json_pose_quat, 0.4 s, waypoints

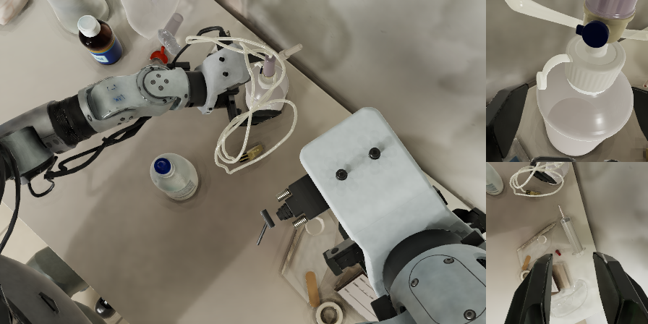R 312 -141 384, 30 34 -89, 94 -26 21, 30. L 410 39 66, 74 -53 -42, -57 -82 2, 81. Camera 225 -96 746, 11 12 -99, 69 -73 -1
{"right": {"position": [0.312, -0.141, 0.384], "rotation": [0.043, -0.761, -0.605, -0.229], "gripper": 0.030}, "left": {"position": [0.410, 0.039, 0.066], "rotation": [0.171, 0.805, -0.247, 0.512], "gripper": 0.081}}

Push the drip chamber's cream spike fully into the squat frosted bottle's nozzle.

{"right": {"rotation": [0.043, -0.762, -0.604, -0.229]}, "left": {"position": [0.409, 0.038, 0.063], "rotation": [0.166, 0.808, -0.250, 0.507], "gripper": 0.082}}
